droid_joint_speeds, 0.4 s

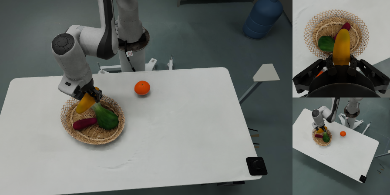R joints -52 11 19 -132 -5 143 -31, 445 -282 130, 1 1 -100, -68 -73 -2, 54. Camera 905 -168 887, -45 14 -88, 28 96 1

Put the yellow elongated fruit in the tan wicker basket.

[-0.02, 0.36, -0.15, 0.20, -0.10, 0.14, -0.03, 0.38]
